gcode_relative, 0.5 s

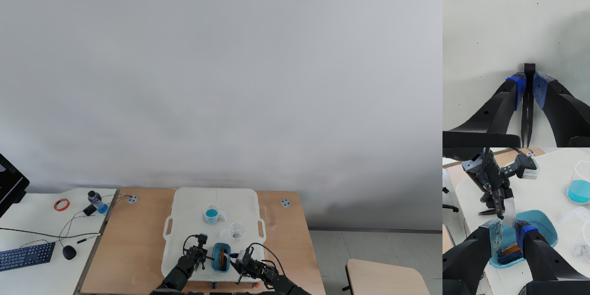R 242 -53 173, 44 83 -34, 88 -47 0, 11. L 306 88 12, 34 -9 -94, -27 -96 0, 7. Camera -88 14 1238, 70 -1 -72, 1 -100 3

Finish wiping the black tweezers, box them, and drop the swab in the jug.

T1 G91 G1 X0.0 Y0.0 Z0.0 A0.0 B0.0 C0.0 S0.0
T2 G91 G1 X-0.8 Y-19.8 Z46.6 A-8.2 B3.1 C-3.3 S0.0
